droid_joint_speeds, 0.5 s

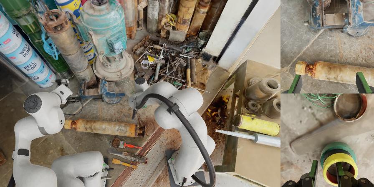R joints 37 22 -8 -131 7 152 21, 467 -56 38, 0 0 -100, 8 -100 0, 29. L joints 5 -63 7 -160 2 127 11, 351 365 403, 48 0 -87, 0 -100 -1, 85. Camera -85 -25 1213, 48 -2 -88, -8 -100 -2

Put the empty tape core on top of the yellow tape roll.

[-0.01, -0.18, -0.06, 0.05, -0.05, -0.23, -0.03, 0.67, 0.00, 0.00, 0.00, 0.00, 0.00, 0.00, 0.00, 0.00]
